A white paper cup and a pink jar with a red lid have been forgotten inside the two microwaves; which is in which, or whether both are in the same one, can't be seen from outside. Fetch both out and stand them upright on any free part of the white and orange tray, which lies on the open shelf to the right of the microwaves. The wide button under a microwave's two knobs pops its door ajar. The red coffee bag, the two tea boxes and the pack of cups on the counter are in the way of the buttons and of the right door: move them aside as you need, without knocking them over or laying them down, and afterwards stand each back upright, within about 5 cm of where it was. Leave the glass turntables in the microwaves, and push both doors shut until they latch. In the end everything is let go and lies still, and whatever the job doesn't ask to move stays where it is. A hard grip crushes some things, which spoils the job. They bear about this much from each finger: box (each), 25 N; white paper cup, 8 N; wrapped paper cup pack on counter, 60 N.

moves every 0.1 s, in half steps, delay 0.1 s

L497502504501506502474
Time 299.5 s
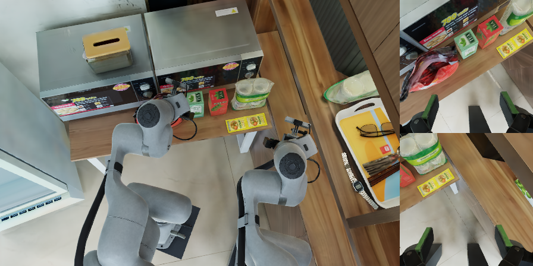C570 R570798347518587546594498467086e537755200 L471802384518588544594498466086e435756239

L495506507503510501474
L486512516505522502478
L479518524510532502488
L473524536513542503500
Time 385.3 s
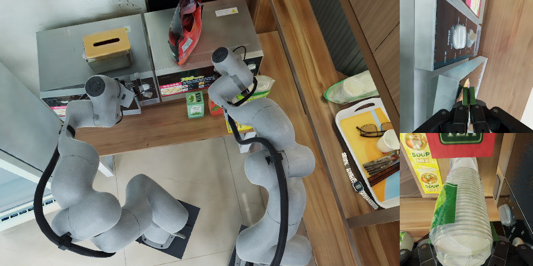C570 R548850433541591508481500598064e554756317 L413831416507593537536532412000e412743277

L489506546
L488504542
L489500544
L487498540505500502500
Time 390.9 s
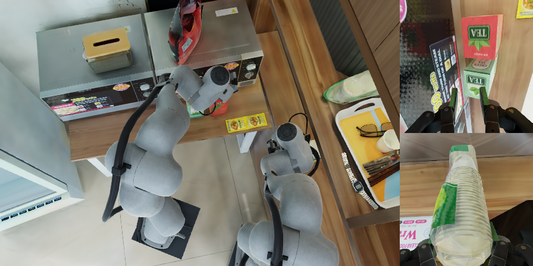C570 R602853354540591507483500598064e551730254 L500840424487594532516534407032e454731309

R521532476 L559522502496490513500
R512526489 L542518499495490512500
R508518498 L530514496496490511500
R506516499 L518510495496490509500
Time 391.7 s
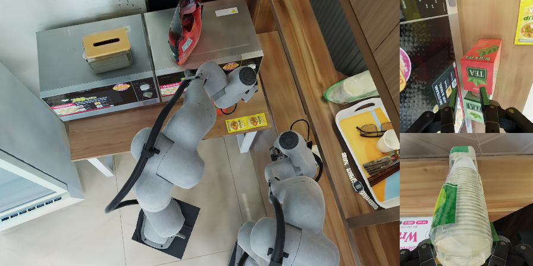C570 R606857351541591508480501598064e552730255 L518844427481593533515535408032e469734317

R504516496 L491502487496490506500
R504516494 L491502487496490506500
R502516495 L493502486496490506500
R502516495 L490502485495490507500
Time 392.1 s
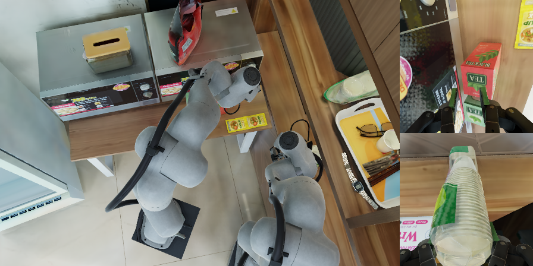C570 R606857351542590508480500598064e552730255 L521845427480592533515536408032e472735318

R502516495 L486500485494492505500
R499516494 L481498485496492504500
R499514494 L476498483496492504500
R499514494 L475496481496492504500
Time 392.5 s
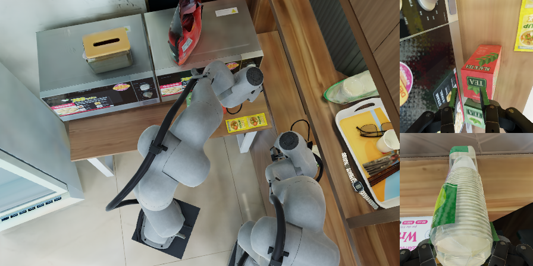C570 R606857351542590508481500598064e552730256 L523846428479592533515536408032e473736319

R499514494 L475496481496492504500
R499514494 L478496484495492503500
R499514494 L483494488496494502500
R499512494 L487492493
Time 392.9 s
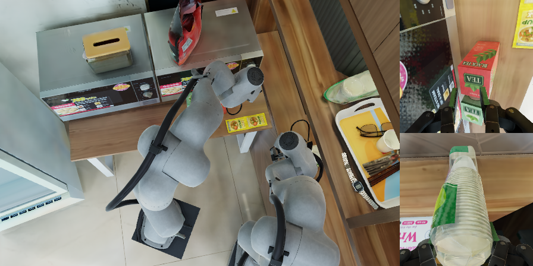C570 R606858351542590508481500598064e552730256 L521846426476592530517535408032e473735319

R499512494 L493494495
R499512494 L496496497
R499512494
R499512494 L500504496
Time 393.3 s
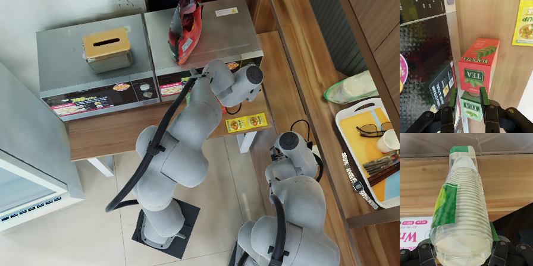C570 R606858351542590508481500598064e552730256 L520845426476592530518534408032e472735318

R499512494 L500504496
R499512494 L500504496
R499512494 L499504498
R499512494
R499512494
R499512494
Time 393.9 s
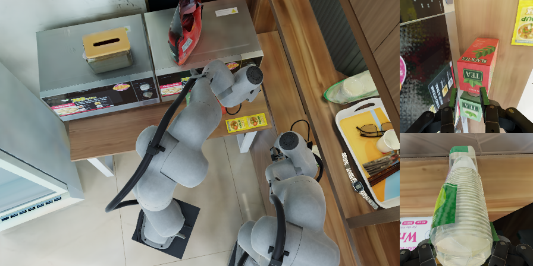C570 R606858351542590508481500598064e552730256 L520845425476593529518534408032e472735318

R499512494
R499512494
R499512494 L511506504
R499512494 L519510506
R499512494 L539524511502500499500
R499512494 L559536519
R499512494 L574556527504500503500
R499512494 L583570536
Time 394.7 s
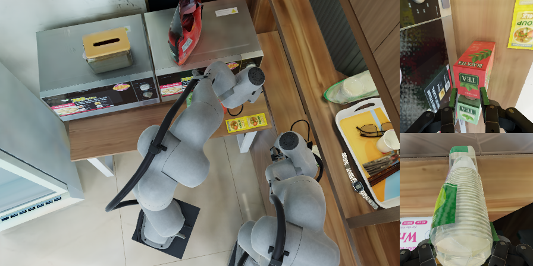C570 R606858351542590508481500598064e552730256 L523847424476593528519533407032e474736319

R499512494 L585578540504498504500
R499512494498500501522 L573590542505496506500
R499512494498500501522 L561596541506496508500
R499512494498500501522 L549598540507496510500
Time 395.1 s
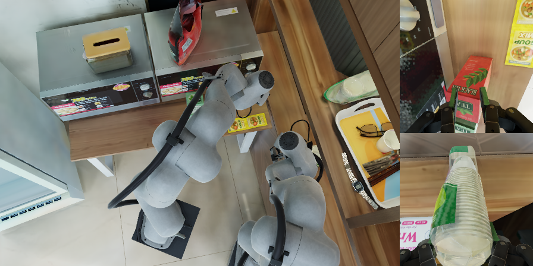C570 R606858351542590508481500598067e552730256 L532858426474592528519534408032e484741324

R500506496500500500515 L533600535505494518500
R501496502502500499507 L521602532504492525500
R502488504 L511598530502490530500
R502484504 L497592526501490533500
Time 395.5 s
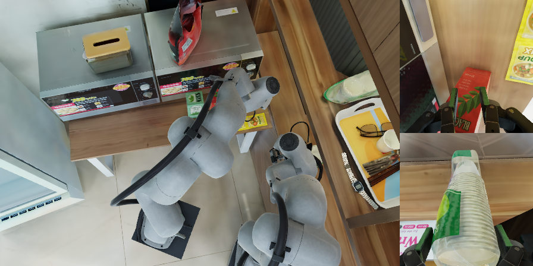C570 R606861350541591507481501598086e553730258 L534872427467590527520535408032e494750330

R501484502 L488584524501492533500
R498474501 L477570521502494526500
R496466500 L467556519504496521500
R487448496 L459536516505498513500
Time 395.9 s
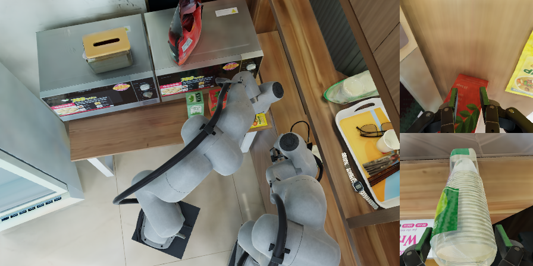C570 R606859351541591508481500598086e552730256 L531884427455586523520535409032e502759334

R480432492 L451520514505500511500
R470414484496502502500 L447506511506502508500
R463402480497502504500 L445502506505504506500
R461398480499502503500 L445500503505504502500
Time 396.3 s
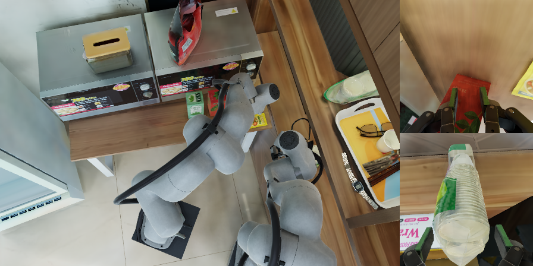C570 R605851351542590509482498598086e549730249 L525888428450584522521536409032e503761335

R456406466506512508500 L441496498505506502500
R452414455513520512500 L436494494504506500500
R447426439518530518500 L424492491504506500500
R441434427522536520500 L415492487504504500500
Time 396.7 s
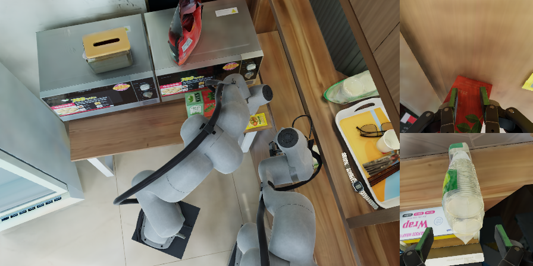C570 R601837348542590510490493599086e543733235 L517889427449583522520537409032e501758335

R435442421525540523500 L405492485504504498500
R432444418528542524500 L400494483504504498500
R430448419526544525500 L399494482504506498500
R429448417526544525500e488598361 L398494480504506498500
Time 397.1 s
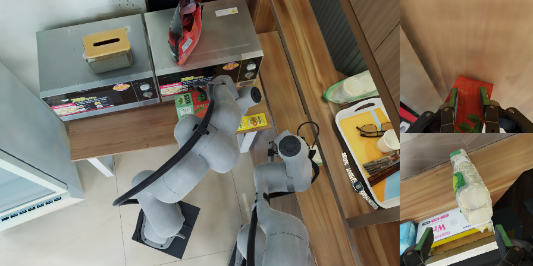C570 R595828340539591513512481597086e538741219 L503889426449583523520537409032e497754334

R428452420523546524500e491602372 L400494479503506496500
R426454421523546524500 L402494478
R427456422522546525500 L402494478
R427458422519546524500 L402494480
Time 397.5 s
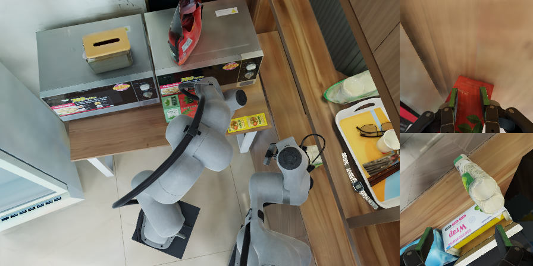C570 R588819329535592515537471588086e534753203 L488889423449583523520538409032e491750333

R427458422518546522500 L402494480
R428460424516546523500 L404494479
R431460425514548522500 L405494481
R433458424512548523500 L405494481
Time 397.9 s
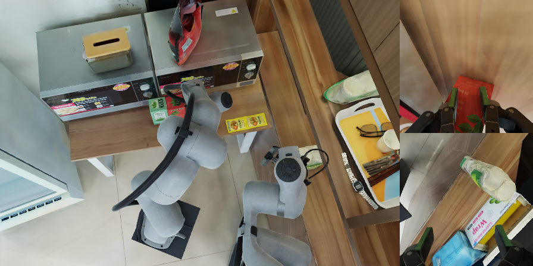C570 R581813319531594516561467572086e530766193 L473889420449583523519538409032e486746333

R437454424511548521500 L406494482e448478499
R440454425508548521500 L406494482e449480501
R444454425506550521500 L410494482
R444454425506550521500 L413494483
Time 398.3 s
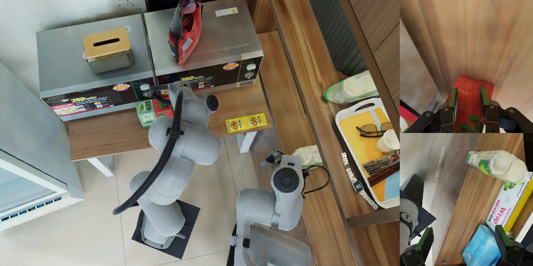C570 R575807309529595513580469551086e525777189 L459889418449583524519538409032e480744333

R448454423505550522500e463544498 L426494486
R448454423505548522500e469538500 L436496488
R450454420505546524500 L453496492
R455454420505546529500 L464496496
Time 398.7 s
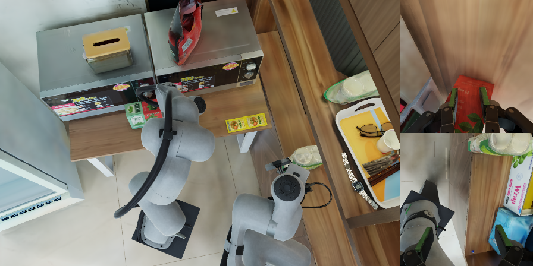C570 R572802299526596509592472529086e519783189 L448888415449583523520538409032e476742333

R462454416507544532500 L484492499
R468452415508544534500e471522510 L496486502
R476454413510542538500e476516510 L522470504
R483454412511540539500 L541452506504504498500
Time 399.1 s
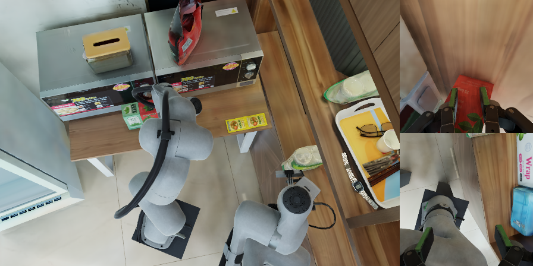C570 R569796286518598506598482499086e513788190 L444888414450583523520538410032e474742333

R494458409510536542500 L564442508511500495468
R505460408508534543500 L580438507518496491468
R503470431505522533500 L564452502514494493472
R510474432504522534500 L566464502521490487481
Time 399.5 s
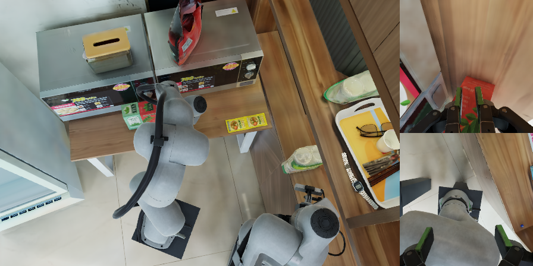C570 R570792274504599509597499477086e510789192 L453882416453584528522542412014e471738328

R518474428503524537500 L571472507528486484491
R528476418502528544500 L582478512535484480500
R537476414502530548500 L594482518537484477500
R541480417498530550500e509416531 L601490523537484475500
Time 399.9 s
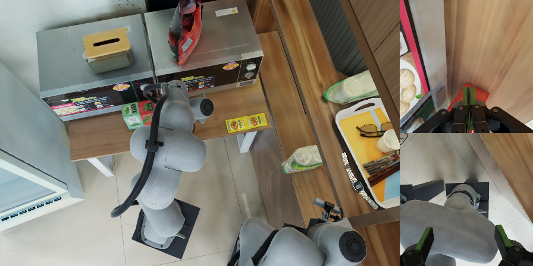C570 R574790264492599513591513461086e508788194 L463878417457583535534551421000e470736324

R544482422498528548500e516408532 L601494527537482475500
R536484437496522540500 L600498534535482476500
R527484451495516534500 L602500543533482477500
R512484470495506525500 L604504546529484478500e558524518
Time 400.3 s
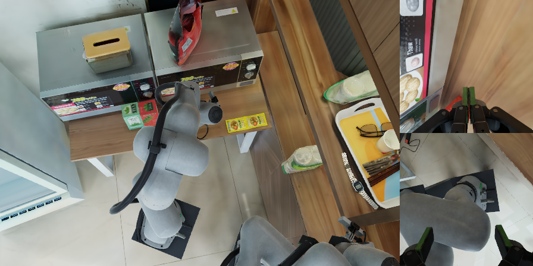C570 R581790254478596516580528447086e508781197 L477877418464582545549557435000e472737323

R502484481498500519500 L605510548529484481500e564530521
R496486488498496514500 L604512551527484482500
R495488489500494513500 L602514551527484482500
R492488488501494511500 L597514554525484483500
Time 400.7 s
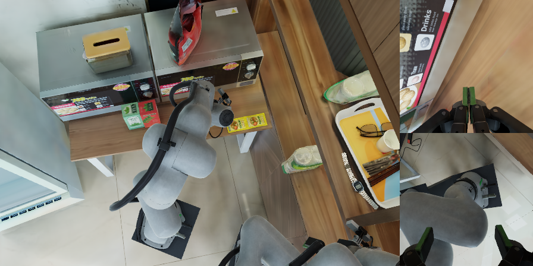C570 R583790252474595516576530443086e509776199 L492877421469580551563558448000e478739324

R492488488501494511500 L599514553525482483500
R494490492503494510500 L605514552525482483500
R496492497504494507500 L606516550525482483500
R499494503503494505500 L608516549523482484500
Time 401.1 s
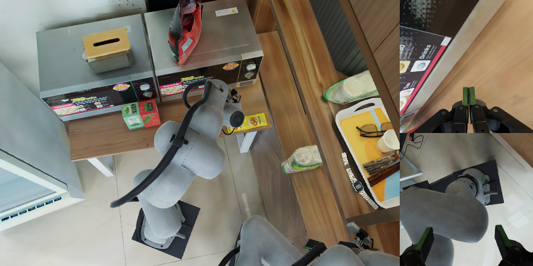C570 R582789250470594515575533443086e509775200 L505878426471577557573556461000e486743325

R498496505503494501500 L606516550523482484500
R497496508 L603516549523480484500
R496498506 L603514549526480485500
R497500504 L605514548526480485500
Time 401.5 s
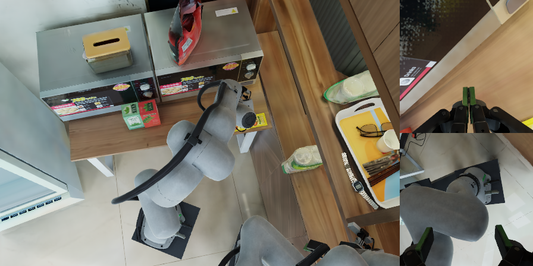C570 R582788250468594515576535445086e510773200 L518879430474575560581551472000e493747326

L607514547528480484500
L609516548528480484500
L609516548529482483500
L607516547529482483500
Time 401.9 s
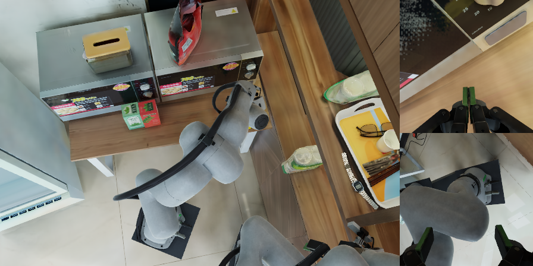C570 R582788251468594515576535446086e511773199 L534880434474570566589544488000e502754326

L580514538523488488500
L572514536522490491500
L564512533520490490500
L561510532520490490500
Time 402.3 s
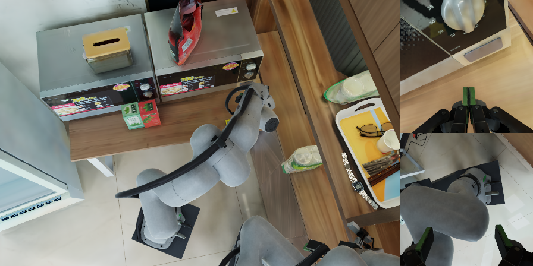C570 R582788251469594516577535446086e510774199 L545881438475566571593537499000e509760326

L557508529519492493500
L551508526517494494500
L545508522513494495500
L539508519512496496500
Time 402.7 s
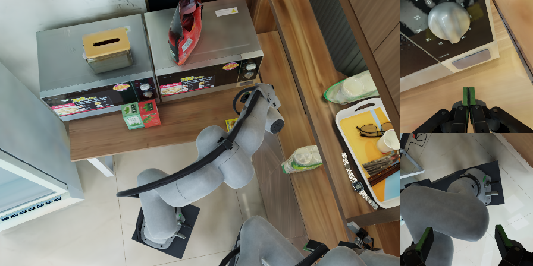C570 R582788251469594516577534446086e510774199 L551882440475562574595532505000e513764325

L530506516511496499500
L528506515511498499500
L530506514511498499500
L531506513511496499500
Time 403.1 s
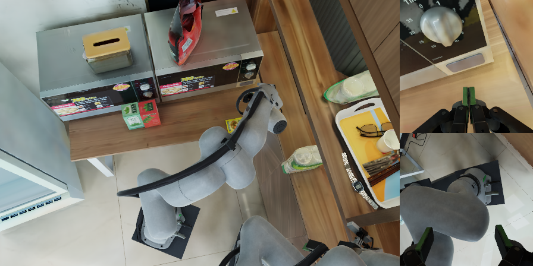C570 R582788251469594515577534446086e510774199 L554882441475561575595530508000e514767325

L530504514511498499500
L526504512509498500500
L521504510507500501500
L516504510505500502500
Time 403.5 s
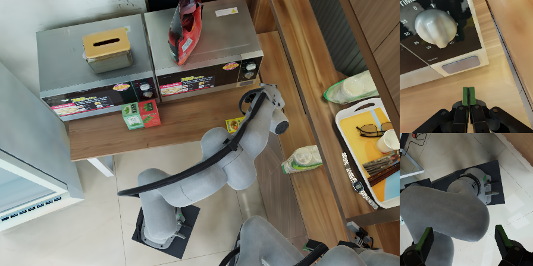C570 R582788251469594515576534445086e510774199 L556883442475560576596528509000e516768325

L513504509
L513502509
L513504507
L513504507
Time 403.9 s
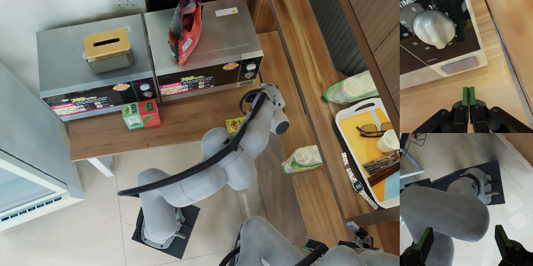C570 R582788251469594515576534445086e510774199 L557883442475559577596528510000e516769325

L509504504
L504502503
hold
L498496501
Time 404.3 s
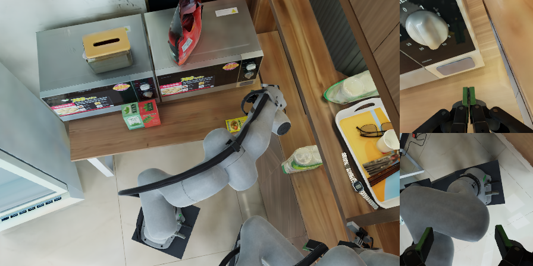C570 R582788251469594515576534445086e510774199 L558884443475558578595529510000e517771325

L496496502
L496496502
L497496499
hold
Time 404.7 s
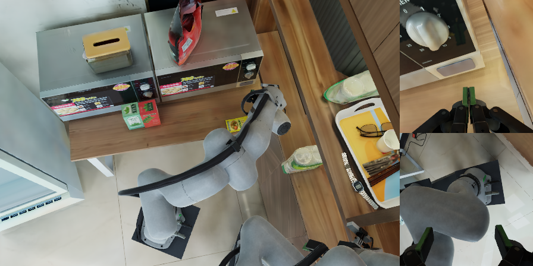C570 R582788251469594515576534445086e510774199 L558883443474557578595529510000e517771325

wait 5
L494504505
L491506513
L483514529
L478522545
L479528551
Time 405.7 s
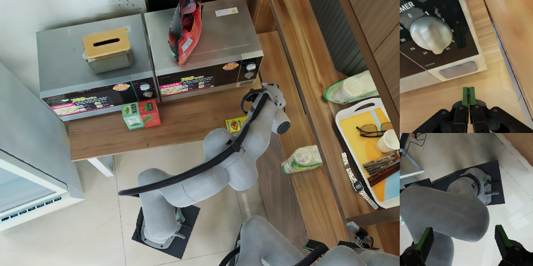C570 R582788251469594515576534445086e510774199 L556883445474557578595529511000e517771326

L485530555
L497526551
L505520545
L509516540497506499500
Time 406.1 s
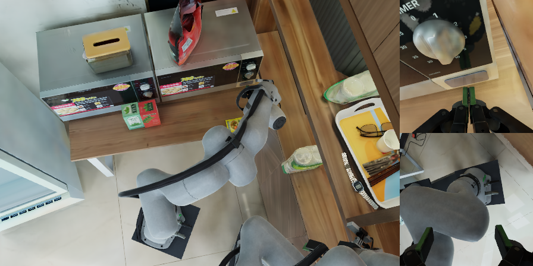C570 R582788251469594515576534445086e510774199 L552885450472557577595528513000e517773329

L510514538498506501500
L511516535497506499500
L509516531497506499500
L509516527496506500500
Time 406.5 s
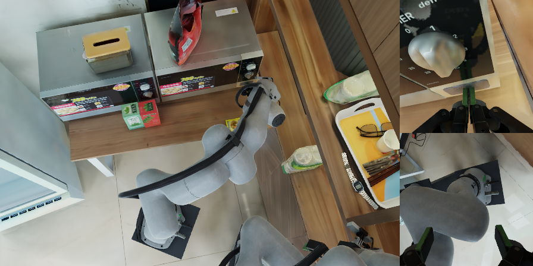C570 R582788251469594515576534445086e510774199 L552885454472556578595528513000e517775331

L508516525496506500500
L508514521496506502500
L509512518498506501500
L515508499498506501500
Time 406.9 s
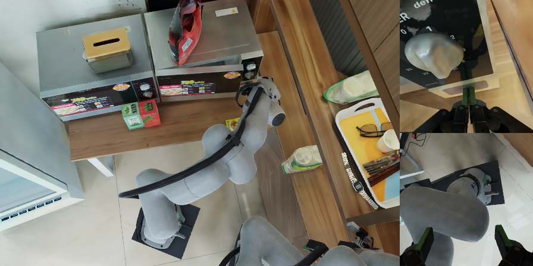C570 R582788251469594515576534445086e510774199 L552885454473557578595528513000e517775331

L519502479498506501500
L524490454494508501500
L525478429492510502500
L513478437492508502500
